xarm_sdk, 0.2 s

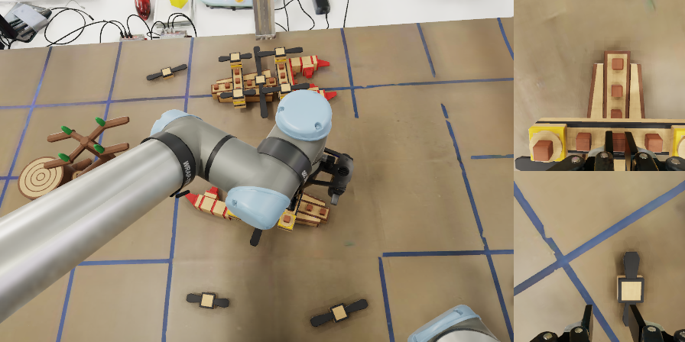R 248 -518 75, 0 1 -100, -52 -85 -1, 36. L 435 -60 101, 0 0 -100, -94 34 0, 13. Camera 181 -18 786, 41 5 -91, -2 -100 -7
right.set_servo_cartesian([247.8, -517.6, 75.2, -179.6, 0.1, -31.4])
right.set_gripper_position(346)
left.set_servo_cartesian([434.8, -60.3, 101.1, 179.9, 0.0, -110.0])
left.set_gripper_position(130)

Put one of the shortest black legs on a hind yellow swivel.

right.set_servo_cartesian([236.9, -543.2, 75.1, -179.7, 0.0, -31.6])
right.set_gripper_position(343)
left.set_servo_cartesian([429.3, -66.1, 99.7, 179.9, -0.1, -110.6])
left.set_gripper_position(0)
